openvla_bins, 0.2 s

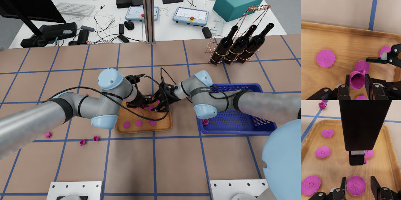R 12 34 709, -69 40 60, -16 -90 41, 43. L -30 31 679, 33 33 88, 93 -28 -24, 28. Camera 697, -5 -41 -91

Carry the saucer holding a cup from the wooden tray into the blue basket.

128 128 128 128 128 128 127 128 128 128 128 128 128 51
